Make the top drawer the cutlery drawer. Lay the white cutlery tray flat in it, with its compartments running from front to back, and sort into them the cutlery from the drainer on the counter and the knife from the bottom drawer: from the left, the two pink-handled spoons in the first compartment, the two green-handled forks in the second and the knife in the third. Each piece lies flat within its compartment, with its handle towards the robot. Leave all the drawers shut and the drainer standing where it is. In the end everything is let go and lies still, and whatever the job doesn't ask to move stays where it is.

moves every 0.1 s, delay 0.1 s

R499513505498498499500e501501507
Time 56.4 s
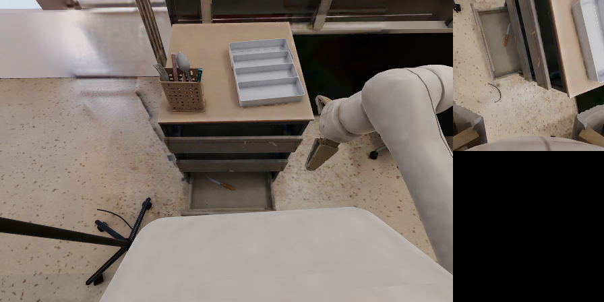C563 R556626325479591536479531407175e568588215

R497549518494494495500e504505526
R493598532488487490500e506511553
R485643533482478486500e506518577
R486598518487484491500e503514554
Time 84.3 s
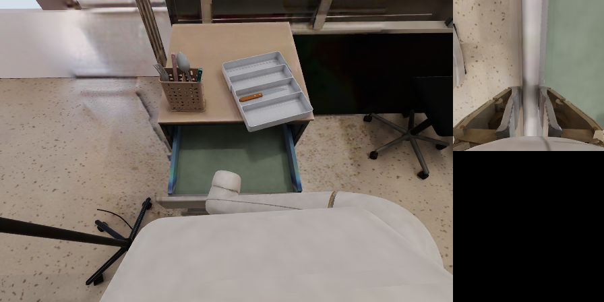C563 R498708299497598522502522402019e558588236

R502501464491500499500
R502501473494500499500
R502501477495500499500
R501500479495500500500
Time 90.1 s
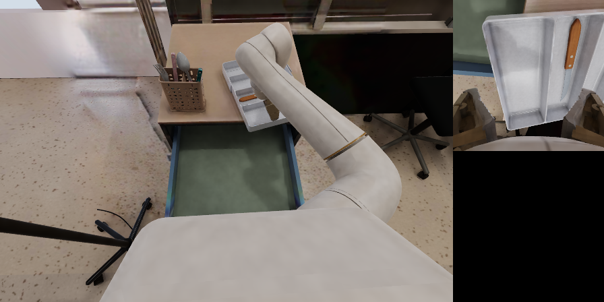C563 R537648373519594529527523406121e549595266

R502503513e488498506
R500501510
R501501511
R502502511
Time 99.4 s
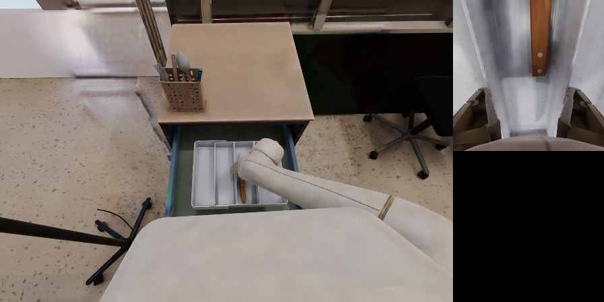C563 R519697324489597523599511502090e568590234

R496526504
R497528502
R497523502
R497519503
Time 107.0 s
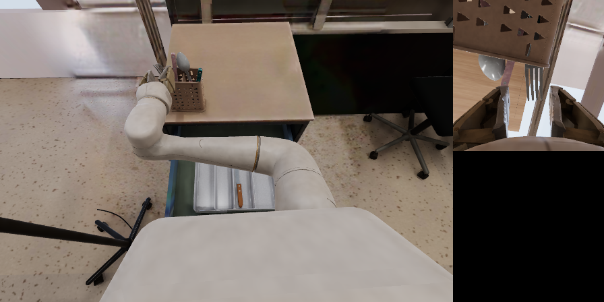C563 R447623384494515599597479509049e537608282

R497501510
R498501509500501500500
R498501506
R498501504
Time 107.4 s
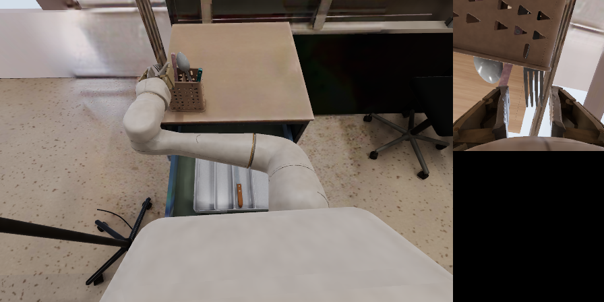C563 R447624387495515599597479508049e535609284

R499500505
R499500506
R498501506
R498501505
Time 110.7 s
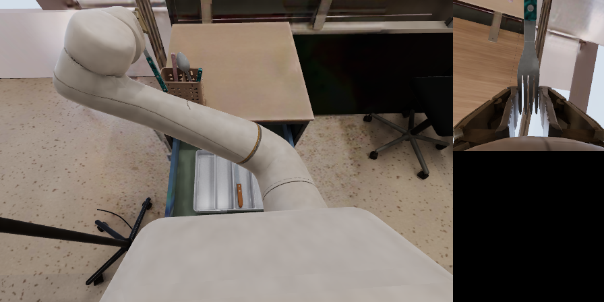C563 R444576371482538591595483525022e529598274

R499496491498500500490
R498497492
R498497493499499500490
R499498493498499500490
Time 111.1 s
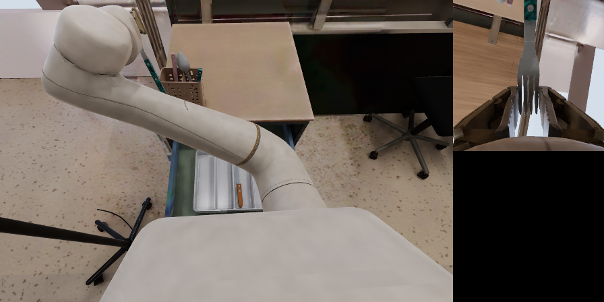C563 R444575369483539590595483526022e529598273

R499498493
R499498494
R499499497e500495496
Re500495496
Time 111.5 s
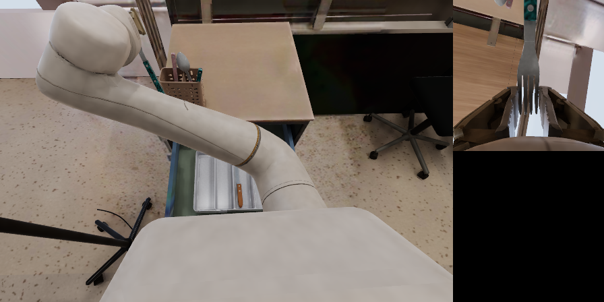C563 R444575367482541589595484527022e529597272

R500498499
R499499498
hold
hold
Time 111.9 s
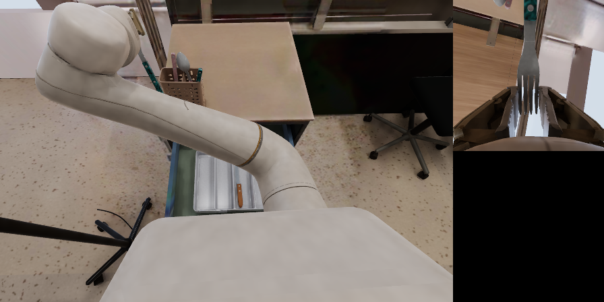C563 R444575366482541589595484527022e529596271

hold
hold
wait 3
R500506502498500500490e499501502
R502525505494501499490e502502503
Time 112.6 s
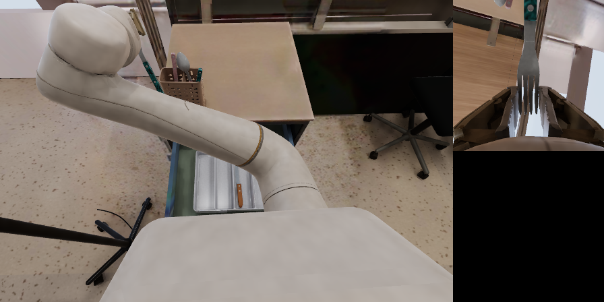C563 R444575366482541589595484527022e530596271

R506551508489501498490e507504504
R512576511484502496490e512506505
R522597510480504496490e517508506
R534613506476506496490e521510506
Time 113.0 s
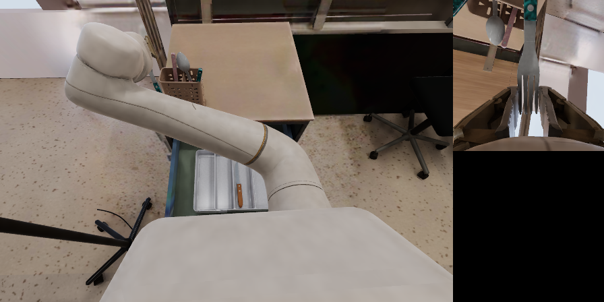C563 R447603369485560578595487528022e534598273

R546623498472508496490e525511505
R557626488469511496490e526511504
R565624477468513497490e527512503
R568615467469515498490e529512501
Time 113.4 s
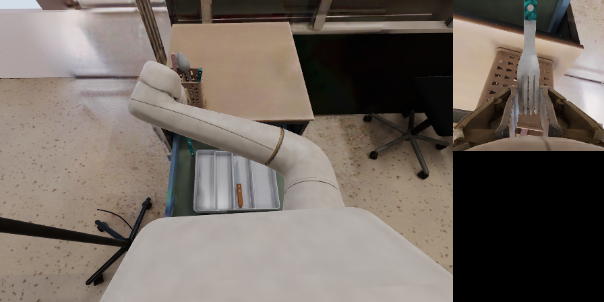C563 R467653363496588546598494520022e543602274

R567602458470517498490e528512500
R561585454473516498490e525511499
R550566457477514499490e522509498
R538547465483511499490e517507498
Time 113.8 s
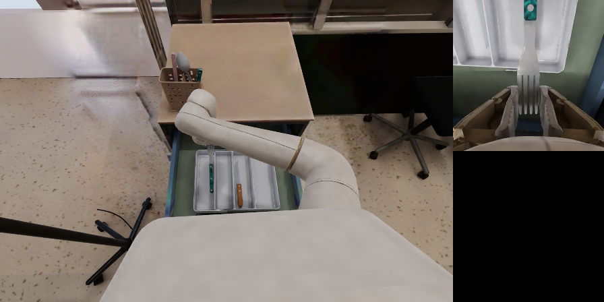C563 R490688345504600509600496500022e552606274

R523527478490507499490e511505499
R510511491496503500490e505502499
R502503498
hold
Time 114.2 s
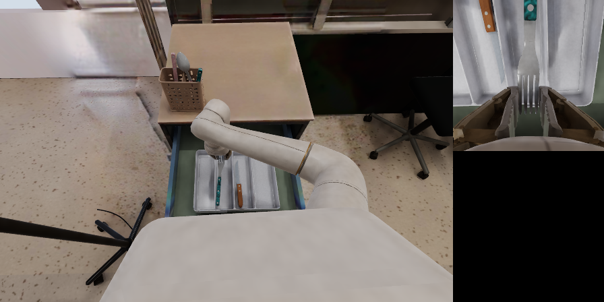C563 R496695340505600500600495494022e556608274

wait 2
R500510506
R500520513500498500490
R500526513
R499524509
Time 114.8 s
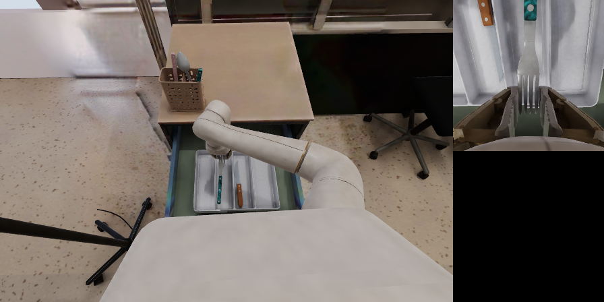C563 R496701343505600500600495495022e555610277

R499517505
R499514502e494499504
R499513500e494498503
R499511500
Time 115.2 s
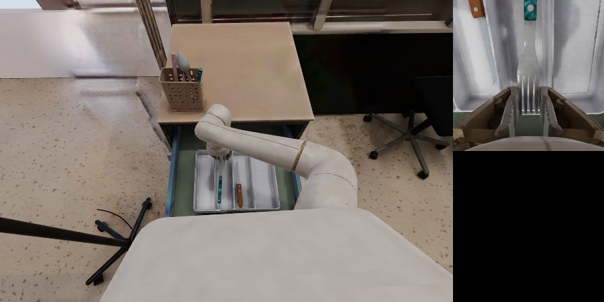C563 R496708345505600500600495495022e554612280

R499509500
R499508500
R499506500
R499506500
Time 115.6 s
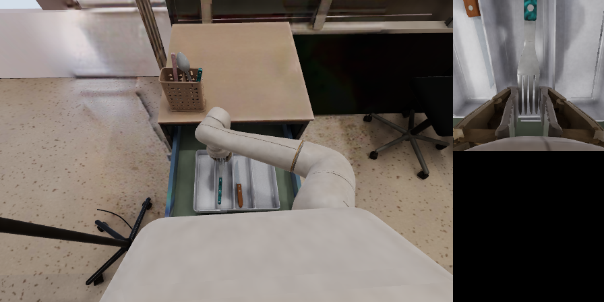C563 R496711345505600500600495495022e554612281

R499506500
R500507500
R500506500
R500504500500499500514
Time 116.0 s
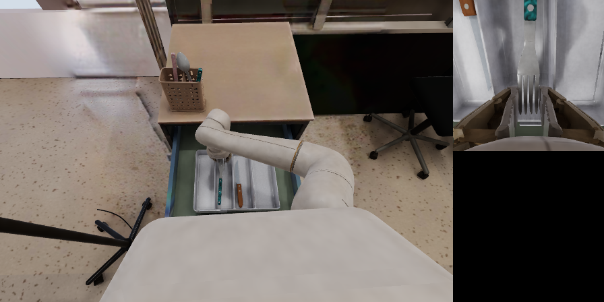C563 R496713345505600500600495496022e554613281

R500502500500499500509
R500501500500500500507
hold
hold
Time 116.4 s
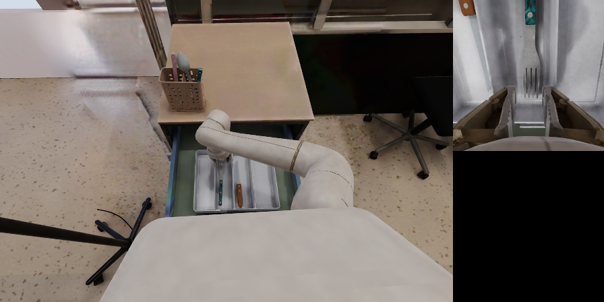C563 R496713345505600500600495496030e554613282

hold
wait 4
R500489500
R500477500
R496462504503500500500
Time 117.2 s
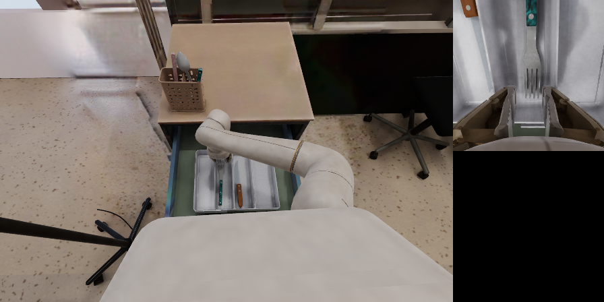C563 R496711344505600500600495496030e554612281

R492456506506500500500
R485456509513500500500
R480458512518500500500
R477460511519499500500
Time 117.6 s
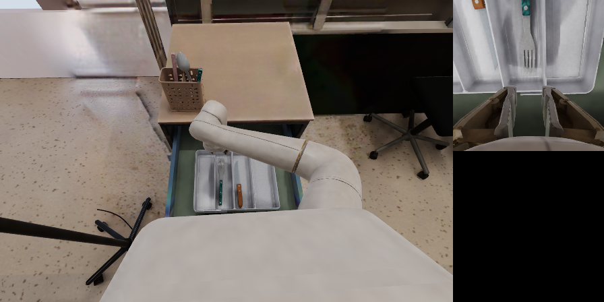C563 R492694348506599516600495494030e553606274

R477461512519499500500
R477462511518499500500
R477462511518499499500
R477462511519499499500
